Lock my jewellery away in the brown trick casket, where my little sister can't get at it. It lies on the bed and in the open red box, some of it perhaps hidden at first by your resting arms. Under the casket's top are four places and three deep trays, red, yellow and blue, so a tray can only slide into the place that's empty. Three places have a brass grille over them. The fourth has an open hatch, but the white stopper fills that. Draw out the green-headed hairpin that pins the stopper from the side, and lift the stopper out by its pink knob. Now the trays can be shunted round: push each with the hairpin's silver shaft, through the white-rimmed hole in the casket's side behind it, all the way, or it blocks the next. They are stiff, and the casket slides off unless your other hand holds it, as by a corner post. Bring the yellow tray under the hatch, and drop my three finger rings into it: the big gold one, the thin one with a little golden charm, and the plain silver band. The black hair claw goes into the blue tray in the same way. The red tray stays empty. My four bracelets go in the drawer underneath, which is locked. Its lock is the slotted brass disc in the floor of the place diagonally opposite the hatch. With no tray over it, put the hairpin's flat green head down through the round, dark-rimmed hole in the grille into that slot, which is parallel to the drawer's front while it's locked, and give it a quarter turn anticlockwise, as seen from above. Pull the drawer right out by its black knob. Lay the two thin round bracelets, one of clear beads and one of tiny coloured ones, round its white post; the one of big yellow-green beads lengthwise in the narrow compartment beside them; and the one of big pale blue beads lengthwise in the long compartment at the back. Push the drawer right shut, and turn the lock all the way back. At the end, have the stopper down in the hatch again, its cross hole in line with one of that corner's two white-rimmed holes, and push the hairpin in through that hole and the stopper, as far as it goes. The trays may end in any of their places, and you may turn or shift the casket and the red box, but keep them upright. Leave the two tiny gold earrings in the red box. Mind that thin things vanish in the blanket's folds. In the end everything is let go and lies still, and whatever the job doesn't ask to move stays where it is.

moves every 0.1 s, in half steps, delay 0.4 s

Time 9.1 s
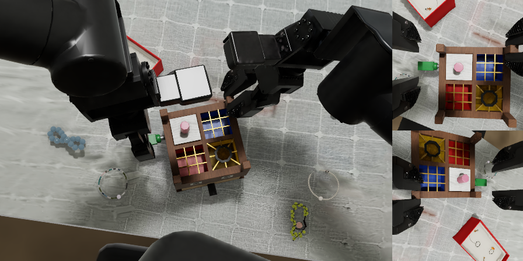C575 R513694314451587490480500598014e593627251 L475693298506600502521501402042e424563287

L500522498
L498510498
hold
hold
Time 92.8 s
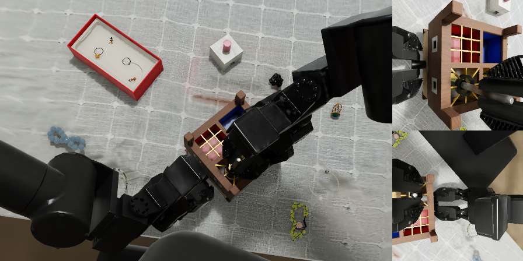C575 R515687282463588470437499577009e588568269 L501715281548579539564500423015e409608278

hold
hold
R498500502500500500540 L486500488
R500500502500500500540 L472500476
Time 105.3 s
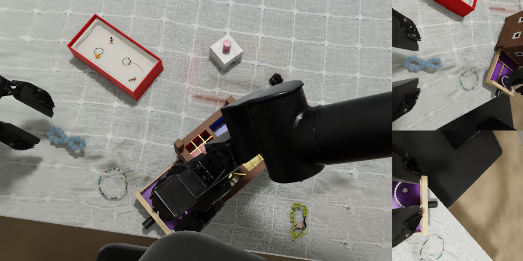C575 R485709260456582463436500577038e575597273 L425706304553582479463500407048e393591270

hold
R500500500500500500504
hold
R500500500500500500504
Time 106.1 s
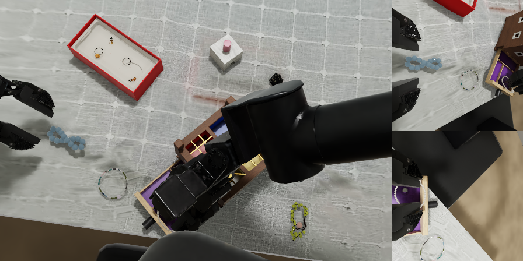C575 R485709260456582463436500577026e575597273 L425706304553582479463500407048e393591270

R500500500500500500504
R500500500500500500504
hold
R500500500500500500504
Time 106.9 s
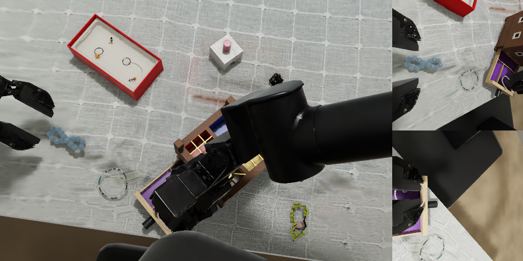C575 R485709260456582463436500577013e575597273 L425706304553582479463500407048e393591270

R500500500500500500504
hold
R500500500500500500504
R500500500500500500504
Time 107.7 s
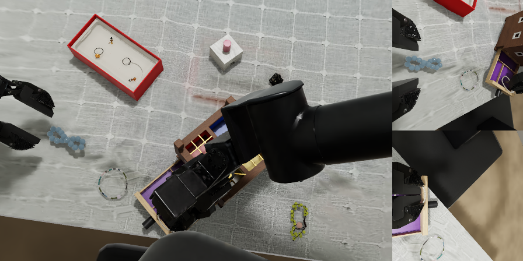C575 R485709260456582463436500577001e575597273 L425706304553582479463500407048e393591270

R500490500502500498540
R498490502507500491540
R501496504512500484540e488494504
R498496502515498481538e484500503
R497496496514498484528
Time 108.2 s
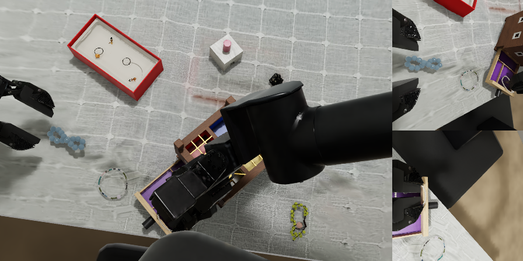C575 R485708260457583463436501577017e575597273 L425706304553582479463500407048e393591270

R495496495512496484515
R500498500513498482506
R501498504515500481500e472510503
R500498502514498484500e475522498
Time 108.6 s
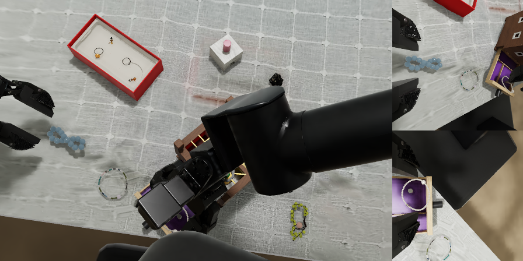C575 R486708261467590471436502577066e572595274 L425706304553582479463500407048e393591270

R495510493505500491500
R493524495
R500532500e506542489
R502532500e512546488
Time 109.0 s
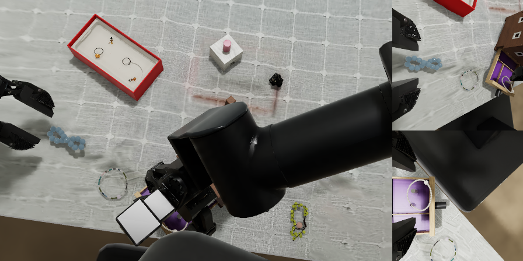C575 R487708262480596480436503576077e565595275 L425706304553582479463500407048e393591270

R501524494
R498518498
R500510500
R502506498e507514495
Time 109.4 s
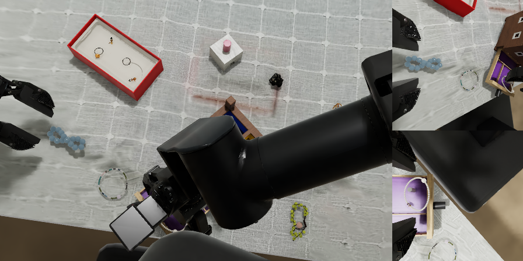C575 R486713262483597481435503576077e564601274 L425706304553582479463500407048e393591270

R500502500e507512495
R499500496
hold
hold
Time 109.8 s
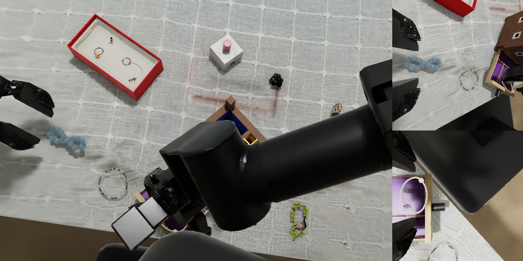C575 R486716261483597481436504576077e564605273 L425706304553582479463500407048e393591270

hold
R498500500500500500495
R498500500500500500495
R500500500500500500495
R500500500500500500490
R500500500500500500490
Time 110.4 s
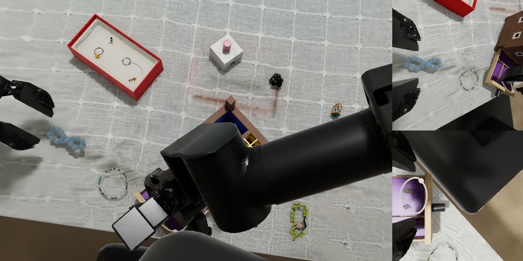C575 R486716261483597481436504576076e565606273 L425706304553582479463500407048e393591270

R500500500500500500490
R500500500500500500490
R500500500500500500490
R500500500500500500495
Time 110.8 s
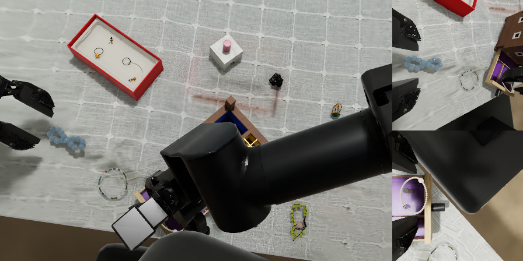C575 R486716261483597481436504576069e565606273 L425706304553582479463500407048e393591270

R500500500500500500495
R500500500500500500495
R500500500500500500505
hold
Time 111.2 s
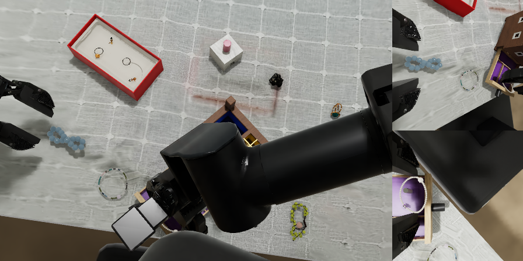C575 R486716261483597481436504576063e565606273 L425706304553582479463500407048e393591270

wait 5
R503498504
R507496507
R510496513
R512496514e523514492
R513500516e525518490
R510500509
R503498506
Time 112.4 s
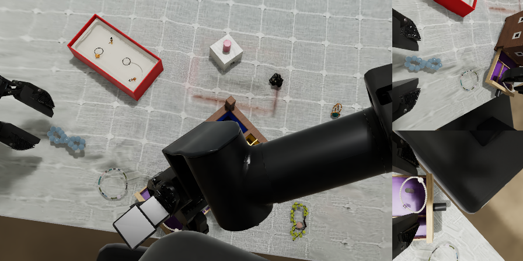C575 R487715262482597481436504577063e566606272 L425706304553582479463500407048e393591270

R503500504
hold
hold
R500498502500500500514 L531500467498480500488
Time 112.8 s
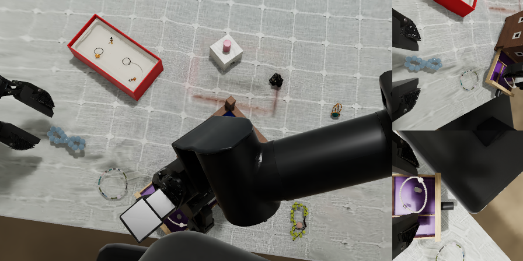C575 R489715264483597481436504576063e569607272 L425706304553582479463500407048e393591270

R500498502500500500513 L562498433498460498488
R500498502500500500510 L580492408497454494490
R500498502500500500505e511516492 L579488414499452496500
R503462506e522498496 L579490414499452496500
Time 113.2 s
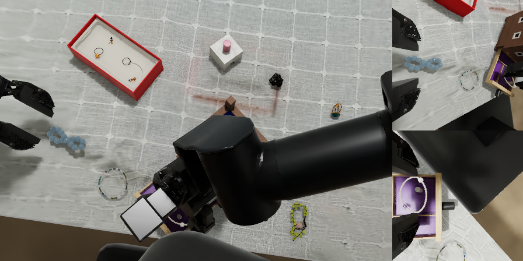C575 R489715264483597481436504576064e570608271 L426707304554582481466500406047e392590269

R504428501 L579490414499452496500
R509398527499498506500 L579492412499452496500
R520390549499498508500 L578492410499452496500
R528388562497500509500 L578494408497452494500
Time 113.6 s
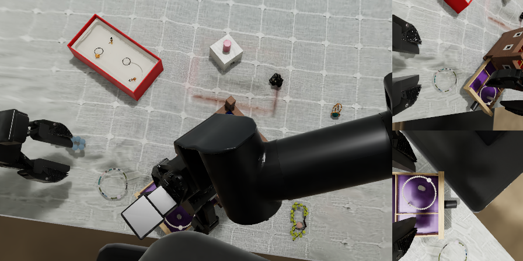C575 R490714265483597481436504576075e571607271 L439707289558582500500500400037e382579257

R526388561497500509500 L578496406497452494500
R532398572497502509500 L577498404497452496500
R537406579496500511500 L580494406497452494500
R549442599496502511500 L552492447499468494500
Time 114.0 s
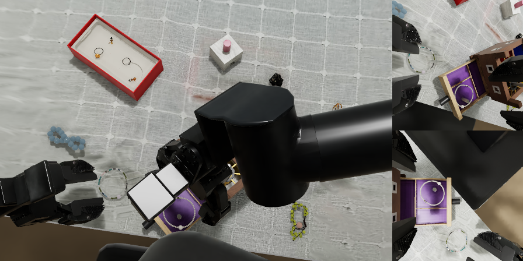C575 R493695271480596478435504576075e580598272 L454705273556580523535502406036e376581244

R555472613496502511500 L523494480497490496500
R561508614494504511500
R561528614492504511500
R562548607492504511500
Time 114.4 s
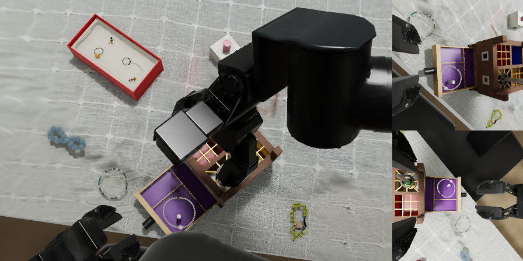C575 R500676285474593474434502575075e590588269 L468705256547579539563501422036e372599219

R558554608492504511500
R537538565493504507500
R514516524498506502500
hold
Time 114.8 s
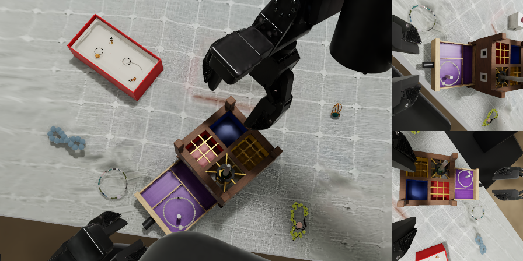C575 R512677306466589470434500575075e592592268 L469705255547579540565500424036e373602214

hold
hold
hold
R493518493500500500495 L509518507
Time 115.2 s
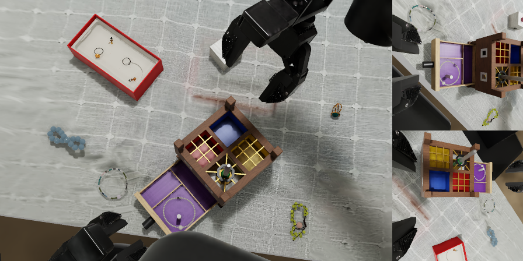C575 R518682317462587468435500576075e585599270 L469705255547579539565500424036e373602214

R486536486500500500495 L521534515
R482546479498500500490 L522540521
R482546479498500498490 L522534523
R487538484498500498490 L517530519
R490532486498498500490 L517526515
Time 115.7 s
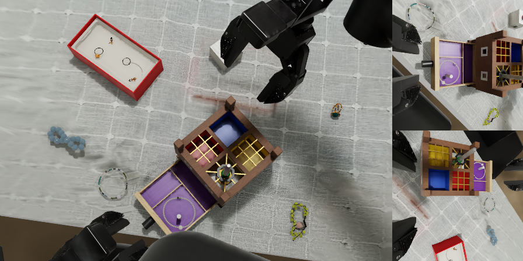C575 R517684317462587469435499576074e585600270 L471707255547579539564500423036e374605212

R497520492500500500490 L508514509
R499510494500500500490 L502504502
R499504496500500500490
R502504498500500498490
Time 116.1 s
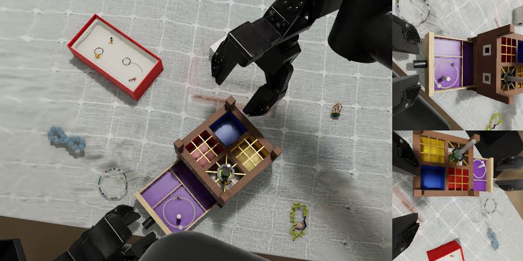C575 R513691314462587468435500576063e583603269 L475714259547579539564500423036e379615206

R502504498500500498490
R502502498500498500491
R500502498500498500494
hold
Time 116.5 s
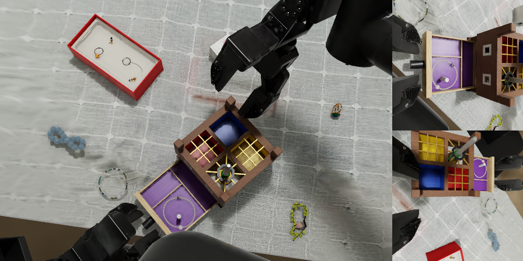C575 R513693313461587468436499576051e583604269 L475715260547579539564500424036e380617205

hold
hold
hold
hold
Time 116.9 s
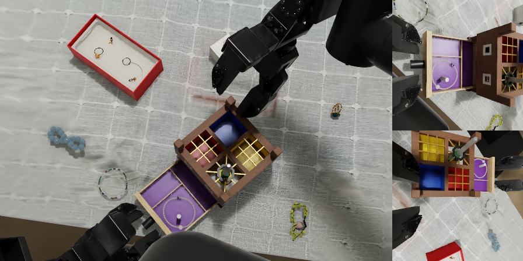C575 R513693313461587468435499576041e583604269 L475715260547579539564500424036e380617205

hold
R502500498498500500460 L500502500500500500464
R500500498498500500460 L500502500500500500464
R498500498500500500469 L500500500500500500472
R498500498500500500487 L500498502500500498486
R498500498500500500487 L502498502500500498486
R498500498500500500487 L502498502500500500486
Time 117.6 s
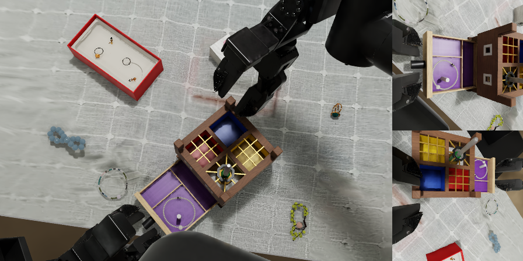C575 R514693313462587468435500576023e582604269 L475715259547579539564500424022e380617205

hold
hold
hold
L502500502
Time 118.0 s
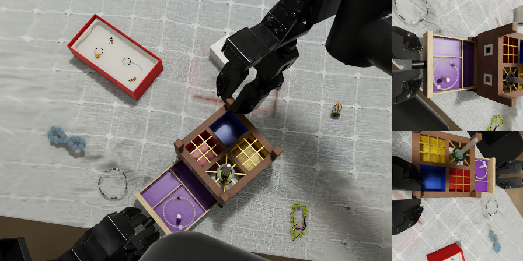C575 R514693313462587468435500576014e582604269 L475715259547579539565500424015e380617205

hold
hold
hold
hold
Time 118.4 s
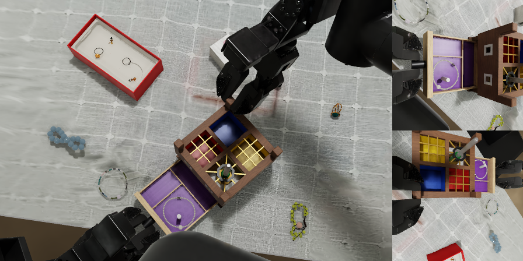C575 R514693313462587468435500576014e582604269 L475715260547579539564500424015e380617205

R505500505 L498500498
R512500512 L495500497
R517500517 L495500497
R524500520 L493500495
R519500515 L495502497
R512500510 L497502496
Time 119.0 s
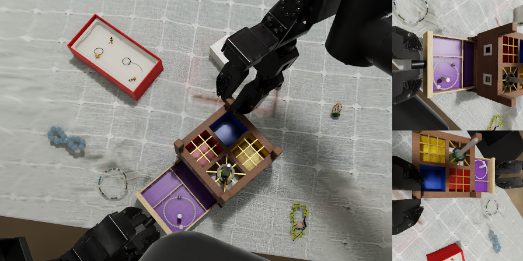C575 R514693313462587467435500576014e582604269 L475715259547579539565500424015e380617205

R507500505
R507500505
R507500505
R507500505
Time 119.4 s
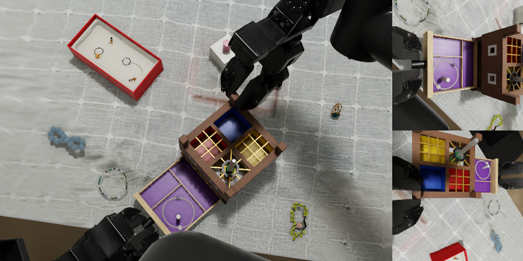C575 R516693315462586467435500576014e581605270 L475715259547579539565500424015e380617205

R507500505
R507500505
R512500510 L498500498
R516500514 L495500497
R512500510 L497500496
R505500505 L497502496
R505500503 L497504496
R505500503 L497504496
R505500503 L497504496
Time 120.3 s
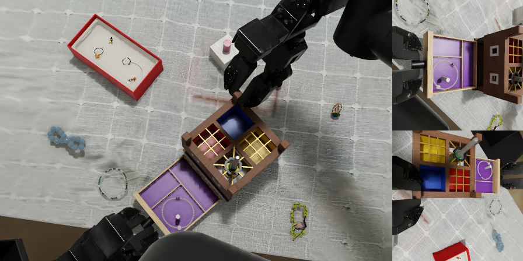C575 R517693316462586467435500576014e580605270 L475714259547579540565500424015e380616205

R505500503 L497504496
R505500503 L497504496
R505500503 L497502496
R505500503500500500539 L497502496500500500534
R505500503500500500539 L497502496500500500534
R500500502500500500534 L500502498500500500530
R494498499500500502516 L503496504500500500514
R493498497500500502505 L503496504
R493498497 L505494505
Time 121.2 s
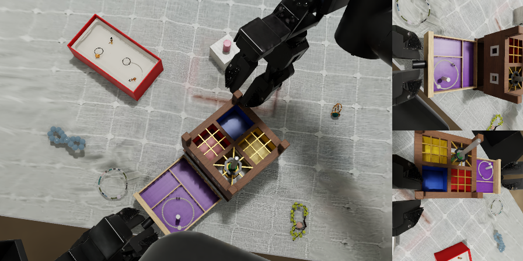C575 R518693317462587467435500576027e580605270 L474715259547579540565500424026e380616205

R494498499 L505494507
R494498499 L503494506
R494498499 L503496504
R494498499 L503496504
